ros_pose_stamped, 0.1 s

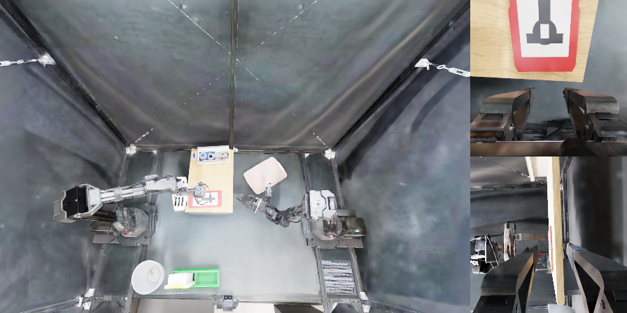R 121 -39 104, 47 88 -2, -2 -1 -100, 30. L 98 227 126, -1 1 -100, -100 -7 1, 39. Camera -164 1 1135, 44 -2 -90, 1 -100 3
right_pose: {position: {x: 0.1210, y: -0.0390, z: 0.1040}, orientation: {x: -0.692, y: 0.176, z: -0.168, w: 0.679}}
right_gripper: {position: 0.0299}
left_pose: {position: {x: 0.0982, y: 0.2274, z: 0.1258}, orientation: {x: -0.730, y: 0.683, z: 0.009, w: 0.001}}
left_gripper: {position: 0.0392}

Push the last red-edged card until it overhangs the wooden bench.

right_pose: {position: {x: 0.1210, y: -0.0387, z: 0.1042}, orientation: {x: -0.692, y: 0.177, z: -0.168, w: 0.679}}
right_gripper: {position: 0.0302}
left_pose: {position: {x: 0.0981, y: 0.2272, z: 0.1230}, orientation: {x: -0.730, y: 0.684, z: 0.009, w: -0.001}}
left_gripper: {position: 0.0402}
